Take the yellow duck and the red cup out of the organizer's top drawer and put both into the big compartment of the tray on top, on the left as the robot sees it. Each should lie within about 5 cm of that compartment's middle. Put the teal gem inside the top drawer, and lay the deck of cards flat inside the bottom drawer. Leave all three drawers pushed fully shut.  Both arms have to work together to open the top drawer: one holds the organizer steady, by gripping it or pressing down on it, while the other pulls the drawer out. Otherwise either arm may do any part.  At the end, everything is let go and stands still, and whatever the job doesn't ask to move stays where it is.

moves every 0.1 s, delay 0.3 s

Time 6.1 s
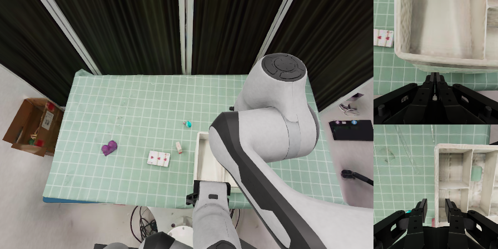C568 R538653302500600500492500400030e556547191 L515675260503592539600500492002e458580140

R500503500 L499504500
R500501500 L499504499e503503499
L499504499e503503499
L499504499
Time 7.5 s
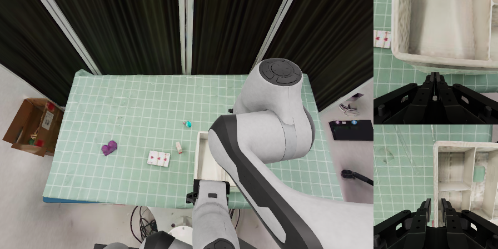C568 R538655302500600500491500400009e556547192 L516676261503592540600500492002e460580140

R499500500500500500493 L499504499
R499500500500500500493 L499504499
L498504490498500501499
L498504481497500501499
L497504469496500501499
L497504463496500501499e468513480
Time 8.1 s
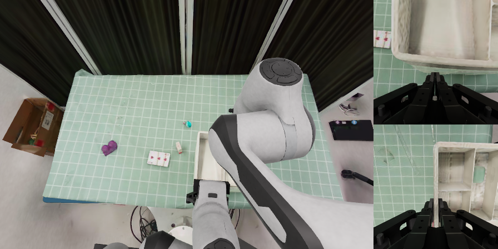C568 R538655302500600500492500400007e556547192 L516676261503592539600500492002e458581139

L496504462495500501499e467514482
L496504464495500501499
L496504466495500500499
L497504468496500501499
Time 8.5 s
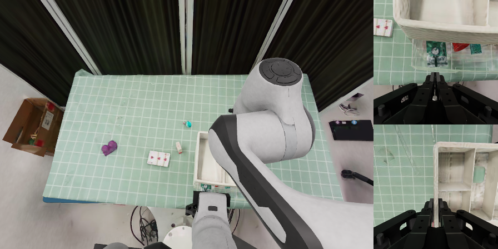C568 R538655302500600500492500400007e556547192 L515676249502594535600501492002e449584135

L497504478497500501499
L497504482
L497504483497499500499
L497504483497499500499
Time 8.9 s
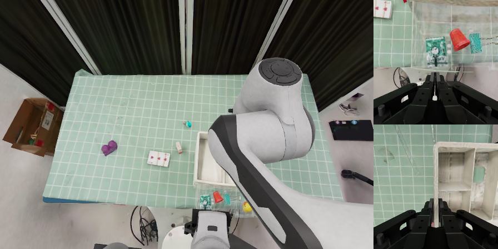C568 R538655302501600500492500400007e556547192 L514676238502595531600501491002e438588131

L497504489e492508496
L497503496e499507496
L497499497
L497495496
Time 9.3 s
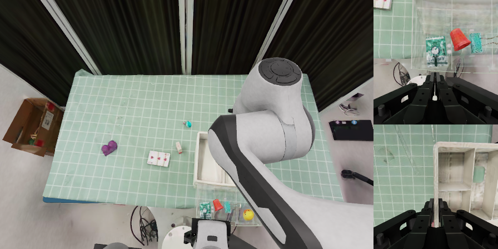C568 R538654302501600500492500400007e556547192 L514676233503596529600500492002e433589130

L498495497
L500493498
L499493499
L499491499
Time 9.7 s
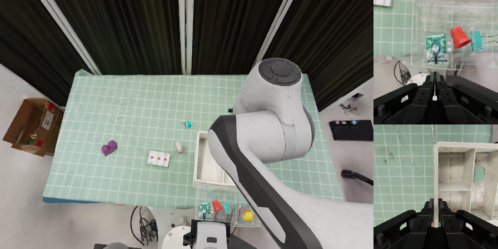C568 R538655302500600500491500400007e556547193 L513675232502596528600500492002e432591129

L499491498e497510495
L499492498e497511495
L499495499
hold
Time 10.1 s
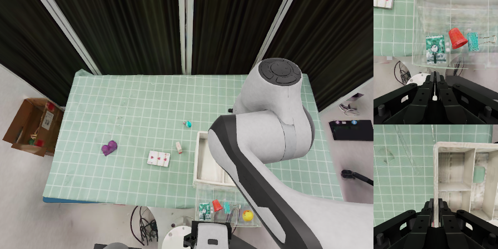C568 R538655302500600500491500400007e556547193 L513673232502596528600500492002e431593128

hold
hold
hold
R501499500500500500539 L506492498498503499539
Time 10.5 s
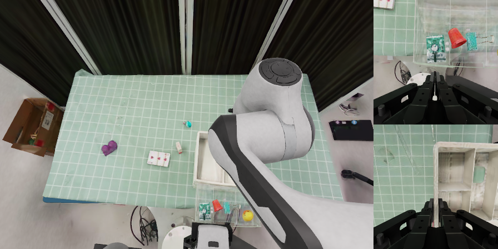C568 R538655302500600500491500400007e556547193 L513672231502596528600500492002e430594128

R501499500500500500539 L512486495495506498539
R501499500500500500536 L520478493491510497536
R501499501500500500528 L523475494490512496526
R501499501500500500520 L515483498494507497517
R501491501500500500512 L513488503494508497507
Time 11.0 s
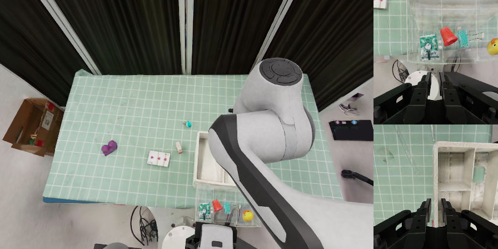C568 R538655302500600500491500400026e556547193 L518667229507597522598497483023e431591130

R501483500 L517489505493512495500
R504474502 L524486511489514491500e523466527
R507471504 L523490515490514492500
R513471510 L521494513491513492500
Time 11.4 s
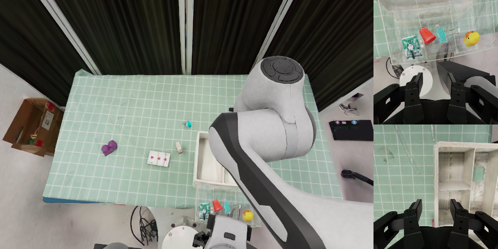C568 R538652303499600499491499400046e556547192 L525660229516598509594488469040e436581136

R517472514 L523492510492513491500
R513483510 L514494507495508494500
R513485511 L512496508496507495500
R515482513 L515495507496510493500
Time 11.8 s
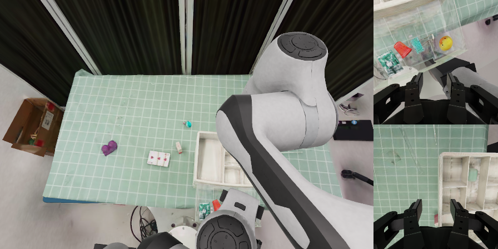C568 R542640306499600500491500400046e557547190 L534656234527596491584471453040e444568148

R517479514 L516494507495508493500
R517478513 L514495511495508493500
R516480514 L516494508496510492500
R515481513 L515495506496507493500
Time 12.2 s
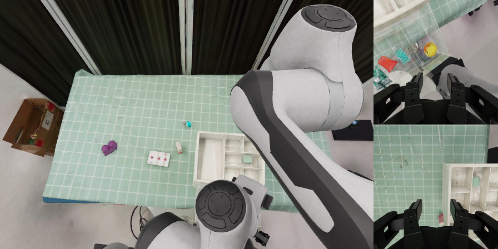C568 R548632311499600500491500400046e557547193 L540654238534592480575460447040e448560160

R517481513 L509499507496506494500
R515482513 L507501503497506494500
R516481514 L508501501497505494500
R510488507 L504500503499503497500
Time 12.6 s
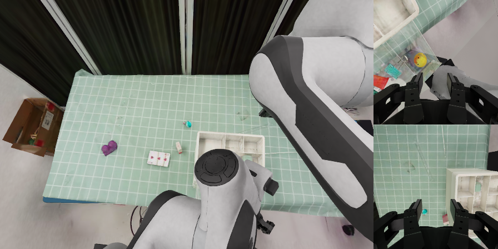C568 R553625316499600500492500400046e558547196 L545653241540587471564451441040e450554172

R507492505 L502503501500501499500
R507492505 L502505499500501499500
R509490507 L502507499
R509492506 L501506500
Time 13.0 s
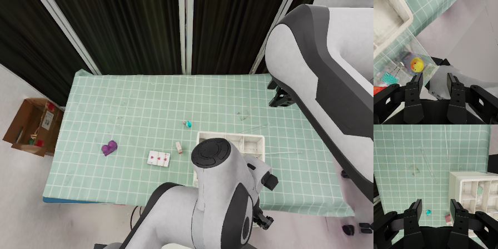C568 R557619319499600500492499400046e559548200 L546653242543584467558446439040e451552178

R506494505 L501503500
R506494504 L502503499500501499500
R506494503 L502503499
R506494503 L501504500
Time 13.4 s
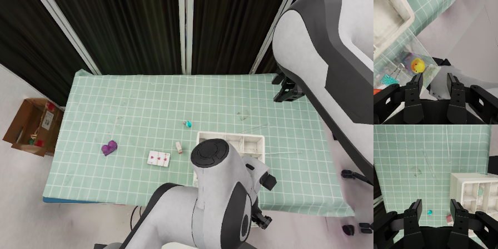C568 R560616322499600500492499400046e559548201 L547656242544583466558445439040e451551180

R506494504 L501503500
R504496503 L501502499
R503499501
R502500500
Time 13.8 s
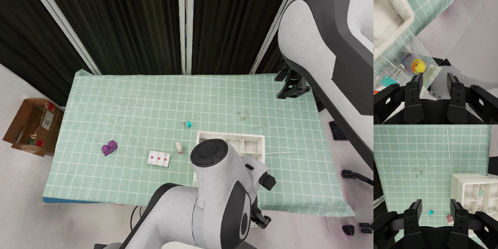C568 R561614323499600500492500400046e560548202 L547657242544583465557445439040e451551181

R502500500
R502499500
R502499500
R502499500
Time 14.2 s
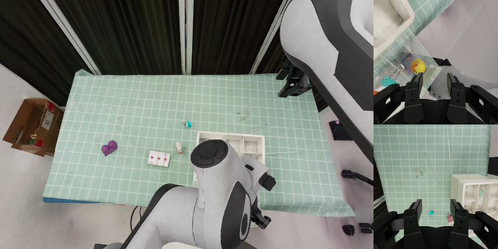C568 R562614323499600499492499400046e560548203 L547657241544583465557445439040e451551181

R502499500
R502499500
hold
hold
hold
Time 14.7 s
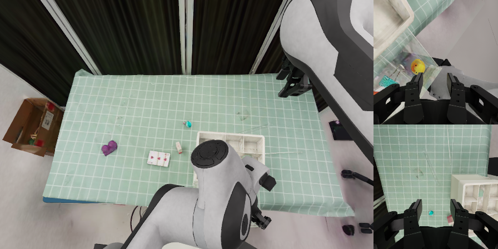C568 R562614323499600499492499400046e560548203 L547657241544583465556445439040e452551181

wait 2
L501510501501502499500
L502521501503504498500
L502527501502503498500
L502523501502502499500
L502516502502502499500
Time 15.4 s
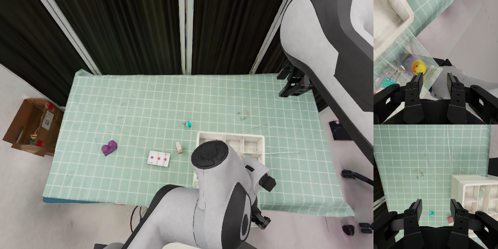C568 R562614323500600500491500400046e560548203 L547661241544583466554445436040e452551184

L502509501
L501508500
L500508500
L500510499
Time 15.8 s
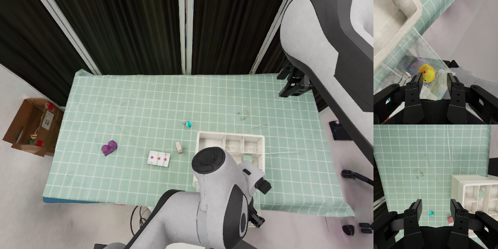C568 R562614323500600500491500400046e560548203 L548668242544583467552446434040e453550191

L500509501
L501507501
L501507500
L501507500
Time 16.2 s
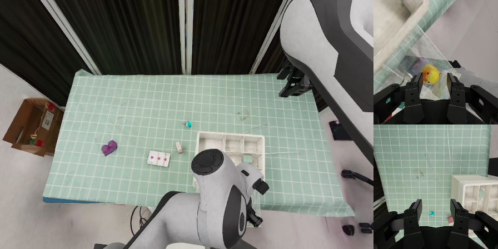C568 R562614323500600500491500400046e560548203 L548671242545583467552446434040e454549195

L500505500
L500503500
hold
hold
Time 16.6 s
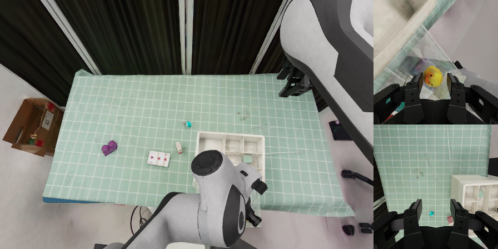C568 R562614323500600500491500400046e560548203 L548674242545583467551446434040e454549198

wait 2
L500500500500500500460
L500499500500500500460
L500499500500500500464
L500500500500500500471
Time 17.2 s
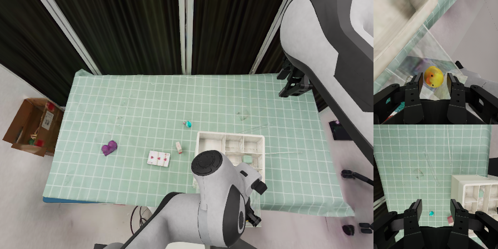C568 R562614323500600500491500400046e560548203 L548674242545583467551446433036e454549199

L500500500500500500471
L500500500500500500471
hold
hold
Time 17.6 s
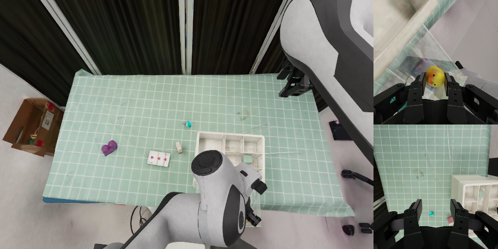C568 R562614323500600500491500400046e560548203 L548674242545583467551446433029e454549196

L500487500
L500475500
L500462499
L499461497
L495469502500497503490
L492478507500494507490
L485484514501490510490
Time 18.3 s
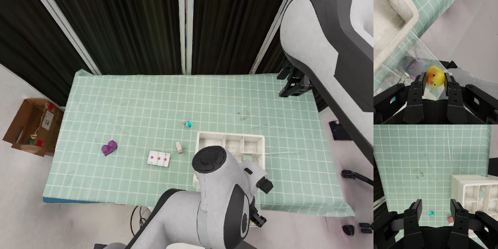C568 R562614323500600500491500400046e560548203 L548661242545583467551446433029e453551186

L480484521502487512490
L485489515502492508490
L487490513502493507490
L482489518503488509490
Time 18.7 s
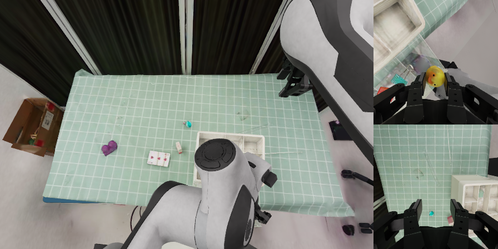C568 R562614323500600500491500400046e560548203 L543654249538589476568456441029e452553176

L483490516503491507490
L486490514502492507490
L482493520503488509490
L484492519504491507490
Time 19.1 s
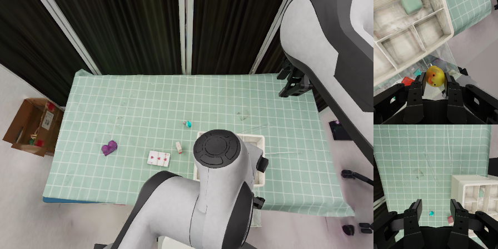C568 R562614323500600500491500400046e560548203 L536649255530594484579466449029e454556170

L485493515504491506490
L481496520505487508490
L484497517504491506490
L486496516503491505490
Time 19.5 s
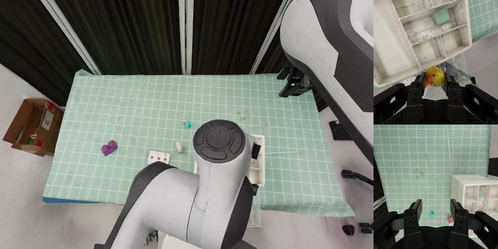C568 R562614323500600500491500400046e560548203 L530647263523597493589476460029e457558167

L483496521505487507490
L485496518505491506490
L493501509503493504490
L493505507504491504490
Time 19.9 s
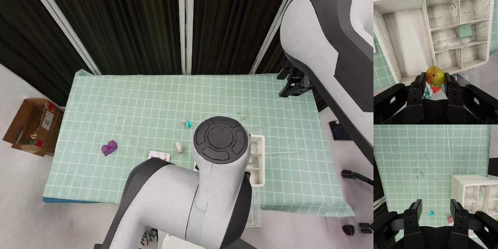C568 R562614323500600500491500400046e560548203 L522645273514599504596488476029e460560165

L492513508504493504490
L497519503502497502490
L500517500
L501512501
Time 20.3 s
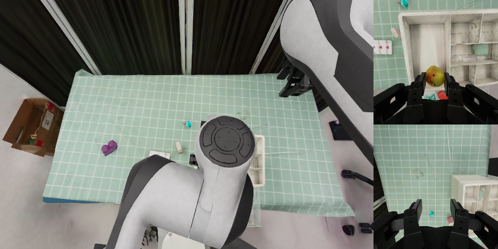C568 R562614323500600500491500400046e560548203 L519647276507599510599495485029e464562164

L501509500
L501510500
L500509500
L500508501
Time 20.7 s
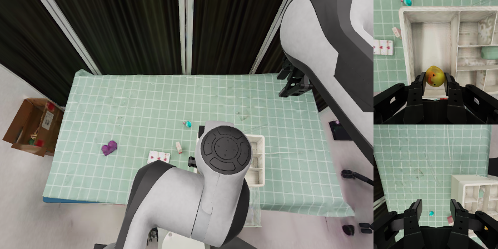C568 R562614323500600500491500400046e560548203 L519653277507599511599495486029e466563164

L501507501
L500508500
L500506500
L500503500e497497503
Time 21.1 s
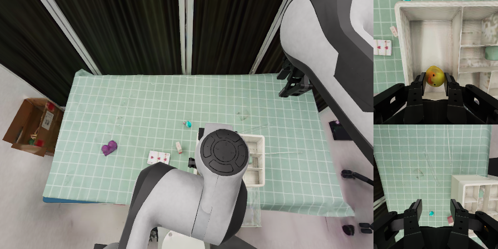C568 R562614323500600500491500400046e560548203 L519656277507599511599495486029e466562165

hold
hold
hold
hold
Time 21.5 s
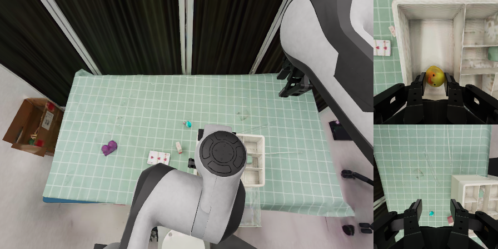C568 R562614323500600500491500400046e560548203 L519658277507599511599495486029e466562166

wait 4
L500500499500500500514
L500500500500499500509
L500500500500499500509
hold
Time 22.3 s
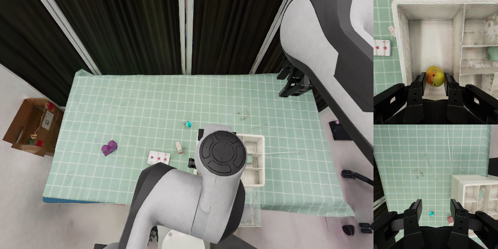C568 R562614323500600500491500400046e560548203 L519658277507599511599495486029e466561166

L500490500
L500481500
L501477497499498500500
L501483493499496499500
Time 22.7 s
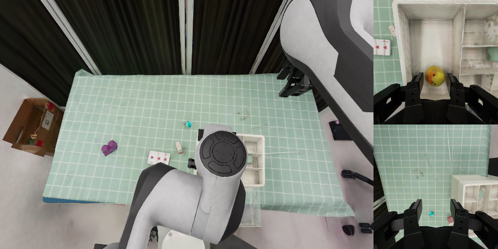C568 R562614323500600500491500400046e560548203 L519657277507599511599495487038e465562165

L504494483498491499500
L506501473497487499500
L509506466497486499500
L509507466497485499500
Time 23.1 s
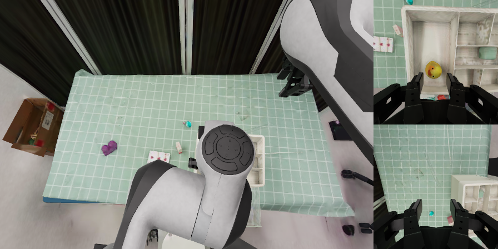C568 R562614323500600500491500400046e560548203 L520649274507599509600493495038e464564161

L505506478498491499500
L505506479498491499500
L506507478497488499500
L506507477498490500500
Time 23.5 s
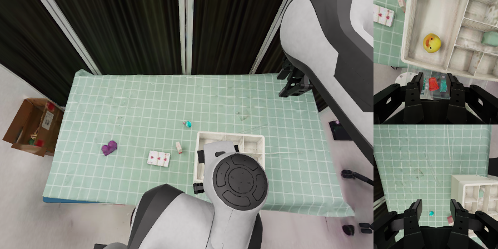C568 R562614323500600500491500400046e560548203 L523652260506600507599493514038e462569152

L506506482499492500500
L503507486498492499500
L503507488498493499500
L503505491500496499500
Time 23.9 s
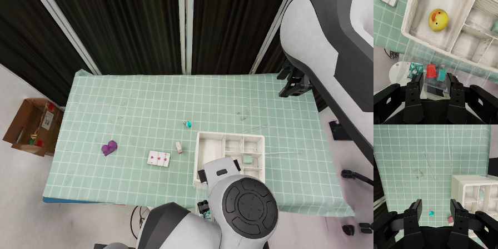C568 R562614323500600500491500400046e560548203 L525654252506600504595493529038e460573147

L502506495500498500500
L501508499
L501509500499498500500
L501508500
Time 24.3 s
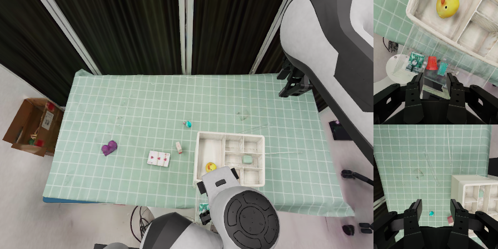C568 R562614323500600500491500400046e560548203 L525656248506600503593493536038e459575145

L501508500
L501509500500499499500
L501507500
L501503500
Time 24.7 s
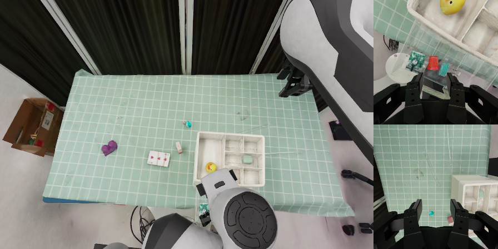C568 R562614323500600500491500400046e560548203 L525659248506600503592494538038e459575145

hold
hold
hold
hold
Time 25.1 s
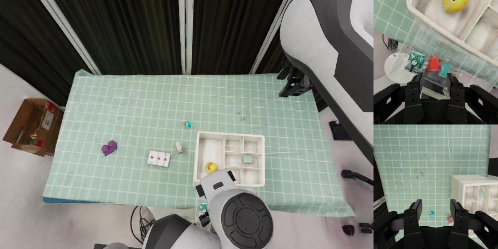C568 R562614323500600500491500400046e560548203 L525660247506600503592493539038e460575145

L501510500500501500500
L500519500500503500500
L499524501
L499519502500502500500
L500514501
L501508501
L500508501
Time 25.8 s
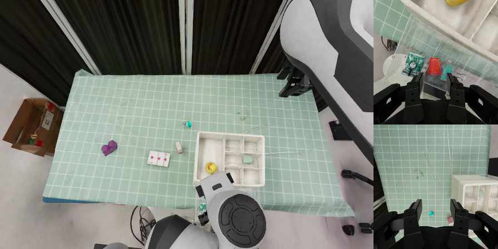C568 R562614323500600500491500400046e560548203 L525668247506600502593494535038e461574146

L500508501
L500509501
L500508501
L500507501
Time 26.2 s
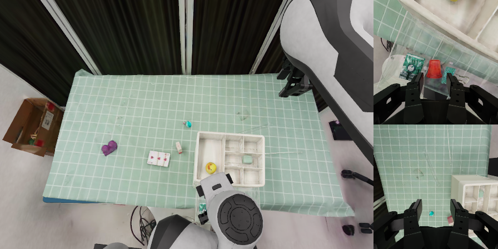C568 R562614323500600500491500400046e560548203 L525672247506600502593494535038e462574147

L500508501
L500506501
L500504501
hold
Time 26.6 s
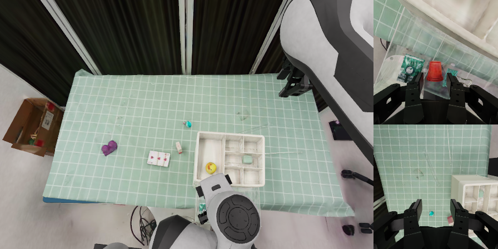C568 R562614323500600500491500400046e560548203 L525674247506600502593494535038e463573148

hold
hold
L500500500500500500462
L500500500500500500462
L500499500500500500465
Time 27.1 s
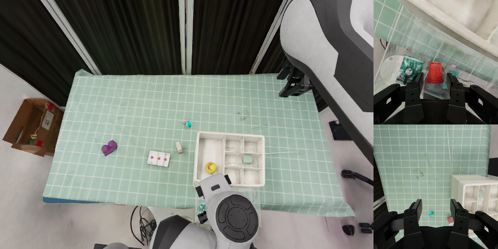C568 R562614323500600500491500400046e560548203 L525675247506600502593494535038e464573149

L500500500500500500473
L500500500500500500473
L500500500500500500473
hold
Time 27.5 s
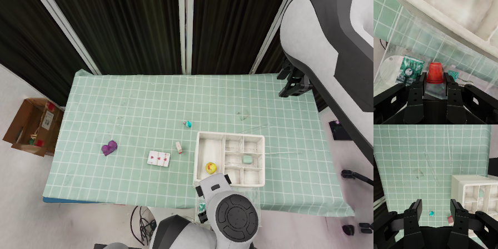C568 R562614323500600500491500400046e560548203 L525675247506600502593493535027e463573148

hold
L500489500
L500479500
L499466499
L499463498
L497464502501503501490
L497467507501505501490
L493471522502508502490
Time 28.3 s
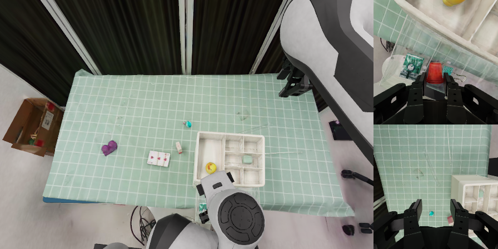C568 R562614323500600500491500400046e560548203 L526664248507600502593493535027e461574147

L491474535503512503490
L491482539502512503490
L493489536502510502490
L494493531502509502490
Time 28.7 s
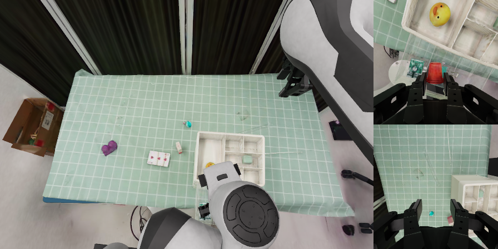C568 R562614323500600500491500400046e560548203 L523652256505600506597494522027e461572149

L494493531503509502490
L494493534502509502490
L495494531502508502490
L496498527502508503490
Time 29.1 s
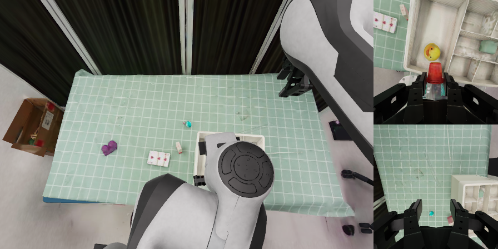C568 R562614323500600500491500400046e560548203 L521648270504600509600496507027e465566159

L497501524502509503490
L498502514501505502490
L498509507500502501490
L499514501
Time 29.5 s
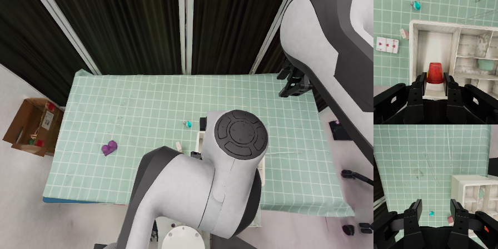C568 R562614323500600500491500400046e560548203 L519647282502599511600499494027e468562167

L500517501501501501490
L499513503
L500509502
L500508500
